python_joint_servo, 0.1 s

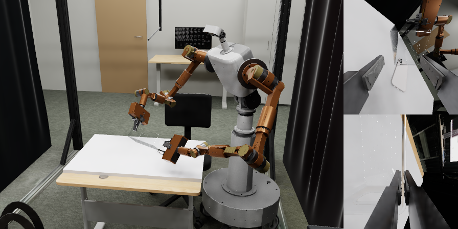R joints 148 -71 -96 -93 49 72 -94, 535 -160 148, 45 61 -66, 66 28 70, 2. L joints 26 50 -13 -98 -58 -7 -35, 424 89 117, 24 -94 -25, -62 -35 70, 51. Camera 940 1610 902, -33 -88 -34, -94 35 0
right.servo_j([2.574, -1.233, -1.673, -1.618, 0.855, 1.255, -1.640])
right.gripper.move(0.002)
left.servo_j([0.450, 0.876, -0.223, -1.710, -1.019, -0.127, -0.606])
left.gripper.move(0.051)

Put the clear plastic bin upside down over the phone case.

right.servo_j([2.577, -1.236, -1.674, -1.616, 0.858, 1.257, -1.639])
right.gripper.move(0.000)
left.servo_j([0.432, 0.892, -0.206, -1.689, -1.021, -0.134, -0.614])
left.gripper.move(0.050)
